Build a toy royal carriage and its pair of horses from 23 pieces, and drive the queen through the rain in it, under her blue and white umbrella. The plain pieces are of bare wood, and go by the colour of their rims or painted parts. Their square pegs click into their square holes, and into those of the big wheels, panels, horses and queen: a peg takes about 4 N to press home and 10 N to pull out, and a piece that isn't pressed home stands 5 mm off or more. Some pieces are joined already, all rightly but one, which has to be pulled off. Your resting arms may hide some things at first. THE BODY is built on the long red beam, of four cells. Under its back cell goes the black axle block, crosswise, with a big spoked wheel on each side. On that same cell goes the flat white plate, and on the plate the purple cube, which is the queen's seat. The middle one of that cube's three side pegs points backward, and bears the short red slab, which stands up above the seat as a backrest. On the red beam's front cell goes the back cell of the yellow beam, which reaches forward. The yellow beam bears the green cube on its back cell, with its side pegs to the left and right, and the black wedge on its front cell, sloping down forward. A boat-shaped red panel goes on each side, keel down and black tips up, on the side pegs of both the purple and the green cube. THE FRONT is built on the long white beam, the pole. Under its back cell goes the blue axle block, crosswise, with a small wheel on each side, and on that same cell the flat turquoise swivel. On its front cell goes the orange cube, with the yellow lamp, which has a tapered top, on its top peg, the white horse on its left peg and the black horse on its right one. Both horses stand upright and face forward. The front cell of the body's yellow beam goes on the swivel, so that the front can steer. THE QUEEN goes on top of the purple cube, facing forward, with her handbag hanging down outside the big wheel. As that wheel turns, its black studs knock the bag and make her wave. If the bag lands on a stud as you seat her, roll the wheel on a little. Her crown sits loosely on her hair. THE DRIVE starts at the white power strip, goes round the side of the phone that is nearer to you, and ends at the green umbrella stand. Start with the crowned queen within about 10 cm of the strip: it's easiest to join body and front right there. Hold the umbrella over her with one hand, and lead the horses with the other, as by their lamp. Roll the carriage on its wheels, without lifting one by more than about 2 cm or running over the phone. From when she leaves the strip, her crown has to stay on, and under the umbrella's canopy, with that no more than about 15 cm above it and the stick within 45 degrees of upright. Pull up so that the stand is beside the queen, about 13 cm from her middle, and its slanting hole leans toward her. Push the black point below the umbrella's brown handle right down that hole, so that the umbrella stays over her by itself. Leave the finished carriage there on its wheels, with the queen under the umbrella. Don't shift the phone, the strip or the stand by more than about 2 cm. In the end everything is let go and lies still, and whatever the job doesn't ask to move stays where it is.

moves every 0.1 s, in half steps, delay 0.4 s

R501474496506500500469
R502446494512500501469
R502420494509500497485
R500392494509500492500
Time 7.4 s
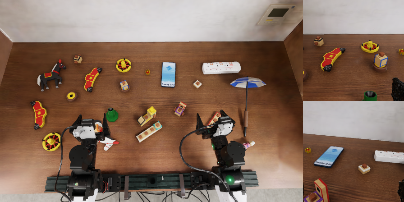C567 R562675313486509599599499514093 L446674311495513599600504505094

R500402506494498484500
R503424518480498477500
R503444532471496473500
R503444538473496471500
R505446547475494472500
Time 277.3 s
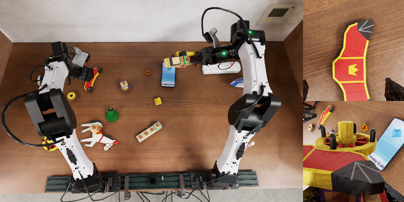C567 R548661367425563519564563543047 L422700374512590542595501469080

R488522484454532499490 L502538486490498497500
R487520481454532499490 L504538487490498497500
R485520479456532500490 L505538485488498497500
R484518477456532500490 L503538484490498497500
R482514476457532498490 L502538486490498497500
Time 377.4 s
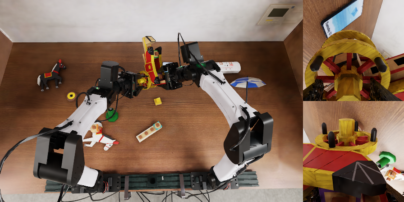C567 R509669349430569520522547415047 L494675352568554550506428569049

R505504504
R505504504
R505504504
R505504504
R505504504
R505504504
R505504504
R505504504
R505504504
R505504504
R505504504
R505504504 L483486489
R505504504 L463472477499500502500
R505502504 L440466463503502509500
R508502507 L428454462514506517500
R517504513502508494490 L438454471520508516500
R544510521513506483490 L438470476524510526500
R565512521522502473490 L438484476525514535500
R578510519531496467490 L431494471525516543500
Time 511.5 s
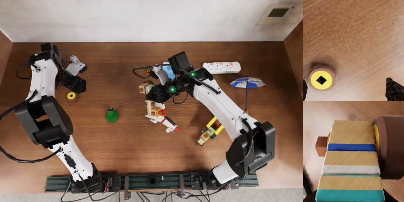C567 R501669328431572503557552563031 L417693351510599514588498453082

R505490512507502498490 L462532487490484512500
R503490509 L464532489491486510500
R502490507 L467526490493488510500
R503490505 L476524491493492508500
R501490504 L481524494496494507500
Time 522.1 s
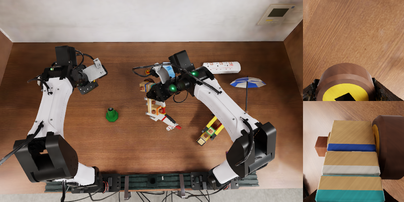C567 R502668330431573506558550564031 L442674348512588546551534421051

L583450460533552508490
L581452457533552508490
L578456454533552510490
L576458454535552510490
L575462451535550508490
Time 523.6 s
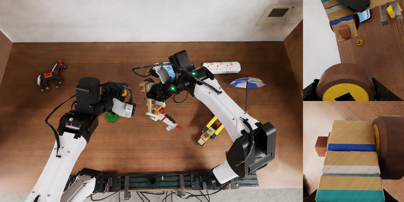C567 R502668330431573506558550564031 L479657328549556567478582448051

L526502489508512502490
L523504494504510501490
L519508499501506502490
L520508502501506502490
L520508504
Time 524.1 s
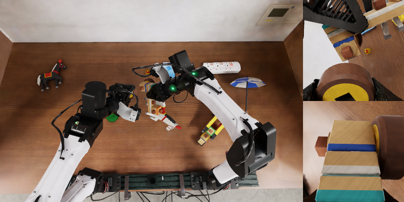C567 R502668330431573506558550564031 L485658327554551567472586458051

L516506503
L513506500
L509502497
L508502494
L508500494
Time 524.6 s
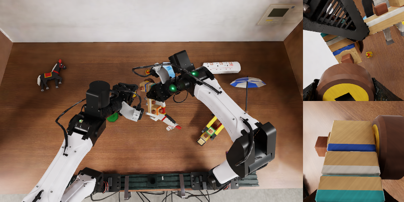C567 R502668330431573506558550564031 L487659329555550566470586459051

L508500494
L508500494
L508500494
L508500494
L508500494
L506498495
L503498497
L501496498
hold
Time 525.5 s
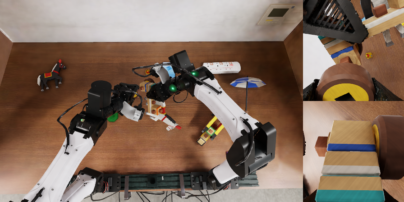C567 R502668330431573506558550564031 L488660329556551566470586459051

L501496498
L501496498
L501496498
L501496498
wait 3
R493502494 L498504499499498502490
R486502492501498498490 L496510499497496503490
R486504492 L494510500497496503490
R484504489499500496490 L492512500496494505490
R483504489 L492514498494494505490
R483504489 L492514498494494505490
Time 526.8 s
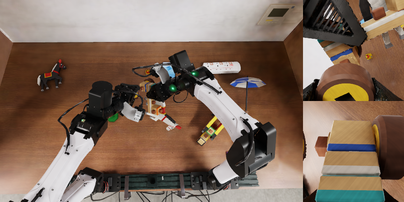C567 R502668330431573506558550564031 L489660328556551566469586459051

R482504490499500496490 L492512498494494505490
R481504488 L492514498494494505490
R484504491 L494510498494496505490
R488502497 L494508498
R494502500 L496504499
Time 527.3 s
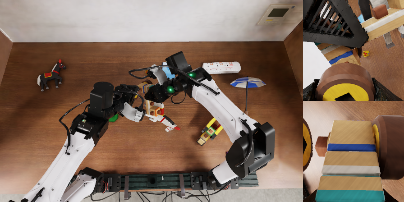C567 R500669328433574505558549565031 L488661328553553566467585458051

R494502500
R494502500
R494502500
R494502500
R494502500
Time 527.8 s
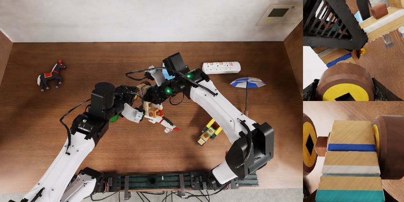C567 R499669327433574505558548565031 L487663328550555566466583456051

R494502498 L499496502
R494502498 L501496502
L501496504
L501494504
L501496502
L503494505501498496490
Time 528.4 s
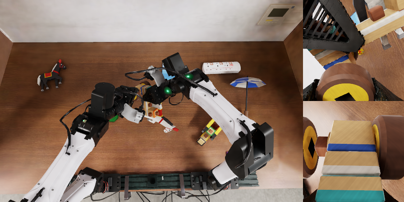C567 R498669327433575505559548565031 L487663328550557566466582455051

L503492505502498494490
L503492505502498494490
L503494505
L503496503
L503496503
L501496502
L503496503
L503496503
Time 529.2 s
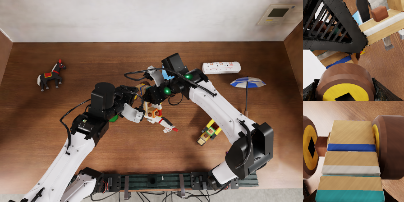C567 R498669327434575505559548565031 L487663328550556566467583455051

L503496503
L501496502
L501496502
hold
L501498502
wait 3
R499498498
R495496494497498503490
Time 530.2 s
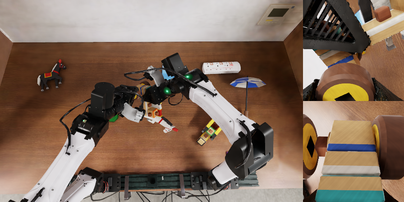C567 R498669327434575505559548565031 L487663328550555567467583456051

R494494492496496505490
R494494492496496507490
R493492489496496507490
R493492489496496507490
R494492492496496507490
R494494492496496505490
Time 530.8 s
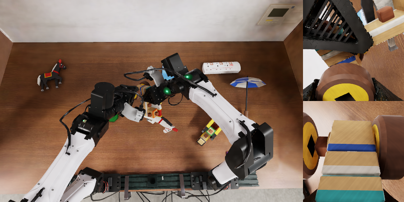C567 R497669327433574505558548565031 L487662328550555567468584456051

R496494493496496505490
R495494494496496505490
R495494494496496505490
R495494494496498505490
R494494492496498505490
R496494493496496505490
R496494493496496505490
R496496493496496505490
R496496493496496505490
R496494493496496505490
R496494493496496505490
R496496493496496505490
R496494493496496505490 L498502499
R496496493496496505490 L496504501499498502490
R495496494496496505490 L496506501
R496496493496496505490 L496504499
R496494493496496505490 L496504499
R496494493496496505490 L496502501
R496494493496496505490 L496502501
R496494493496496505490 L496502499
R496494493496496505490 L496502499
R496494493496496505490 L496502499
R495494494496496505490 L496502499
R495494494
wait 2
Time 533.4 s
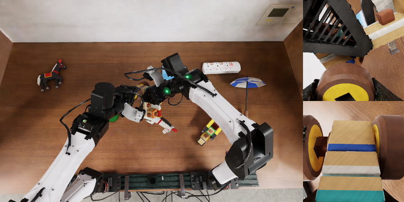C567 R497668326432573503557550565031 L487663328551555567468584455051

hold
R495494496499498504490 L500500500
R492492491498496506490 L502500501500500500490
R489486486497494510490
R484484483496492513490 L499502502
R483480480496490513490
R481480480496490513490 L502504501
R481478480496488513490 L502506501
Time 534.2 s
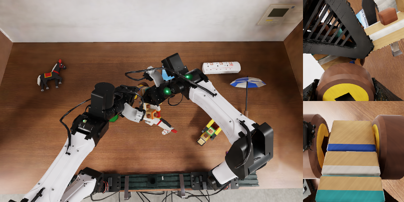C567 R496668325430572501555553565031 L487663328551555566468584455051

R480476477497488516490 L501508502
R481478480498488514490 L501508502
R483480480499490512490 L501508502
R483478480498490514490 L501508502
R483480480498490514490 L499508502
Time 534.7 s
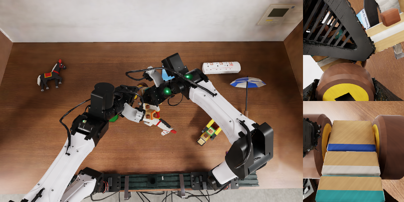C567 R496667324429570499553555565031 L487662328551554567468584456051

R486484483499492510490 L499506502
R487488486498494508490 L500506500
R489488488498494508490 L500504500
R490490491498496506490 L500504500
R493494494499496504490
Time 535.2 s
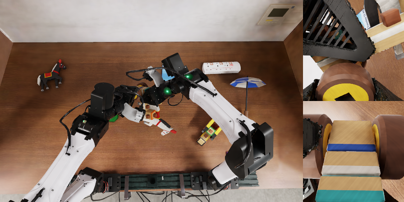C567 R496667324429570499553555565031 L487662328551554567469584456051

R494494492
R494492492
R494492492
R494492492
R493492494
R493492494
R493492494
R493492494
R493490494
R493490494
R493490494
R493490494
R493490494501496504490
R497496497501498502490
R502500501500500500490
R505504504501502498490
R505506506501504496490 L500498500
R507506506501504496490
R510508509502506494490 L500496500
R511510512502506492490 L500494500
R513512512502508492490 L498494501
R514514515503508490490 L498492501502498499490
R513514514503508490490 L498490501
R513512514503508490490 L498492501
R513512514503508490490 L498492501
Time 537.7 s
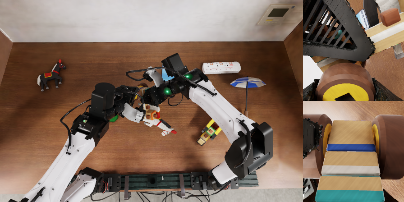C567 R496668324429571498554555564031 L488663328551555566468584455051

R512512516503508490490 L498492501
R512512516503508490490 L498492501
R512512516502508492490 L498492501
R512512516502508492490 L498492501
R512512516502508492490 L498492501
R513512514502508492490 L498492501
R513512514502508492490 L498492501
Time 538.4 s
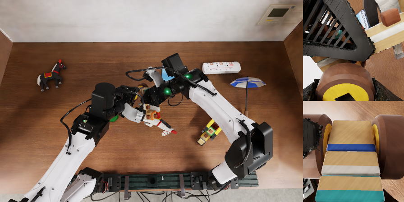C567 R496668324429571498554555564031 L488663328551555566469584455051

R513512514502508492490 L498492501
R513512514502508492490 L498492501
R513512514502508492490 L498492501
R511512514502506492490 L498492501
R509512511502506492490 L498492501
R509512511502506492490 L498494501
R509512511502506492490 L498494501
R511514512502506492490 L500494500
R511514512502506492490 L500494500
R511514512502506492490 L500494500
R511514512502506492490 L500494500
R512514510502506492490 L500494500
R510512509500506492490 L500496500
R510512507500506492490 L500496500
R510512509500506494490 L500496500
R510512507500506494490 L500496500
R507508504499504496490 L502498501500502500533
R503504503501502498490 L502498501500500500533
R500500500500500500490 L502500499500500500525
R493496494 L505500497
R493496494496496505490 L507502496
R493496494496496505490 L510502495497506497500
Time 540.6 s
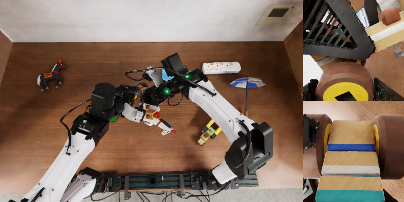C567 R496668325430572500555553564031 L487663328549555568469584455070

R493496494496496505490 L510504495497506497500
R493496494496498505490 L512502495497506495500
R493496494496498505490 L512502495497506495500
R493496494 L512502495497508497500
R493496494 L512504495497508497500
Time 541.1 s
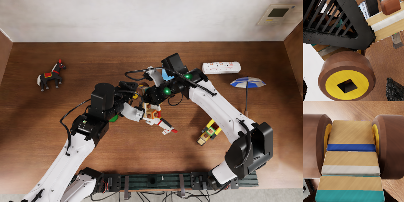C567 R497668325431573501556552564031 L486663329547555569469584455082

R493496494 L512502495497508497500
R495496494 L512502495497508497500
R497498495 L512502493499508498500
R497500497 L512502493497508497500
R499500498 L512502495497508497500
L512502495497508497500
L512502493497508497500
L501488475499508496500
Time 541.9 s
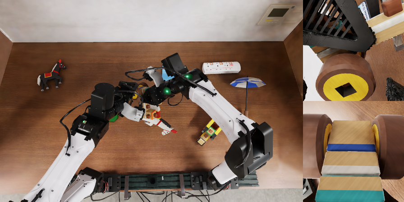C567 R496668325430571500555554564031 L486663329547555569469584455082

L485474458499508496500
L467462465495498490500
L458460481487490486500
L461466511480482482500
L466464532480478477500
L468476545478474475500
L466492546474472474500
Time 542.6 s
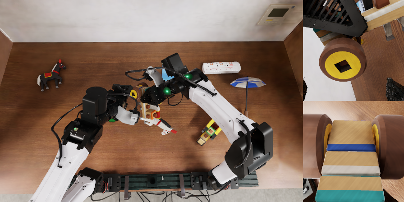C567 R496667325430571500554554564031 L480659324544556570472583452082

L463496547473470471500
L461496549475468472500
L458498550476466470500
L456502550477466470500
L452504550477464472500
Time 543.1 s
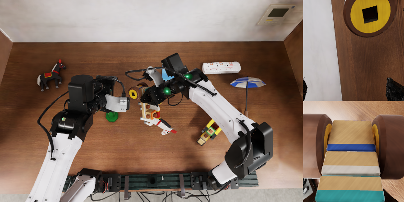C567 R496667325430571500554554564031 L468655331533561572492578437082

L450508550477464472500
L446510549479462473500
L444514548481460473500
L440516547481460472500
L438520546481460472500
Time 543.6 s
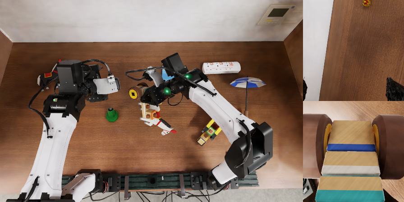C567 R496667325430571500554554564031 L456654340522568570521567429082

L434524545481460472500
L437526544483460474500
L434528541483460474500
L432532540485458473500
L456524529490472478500
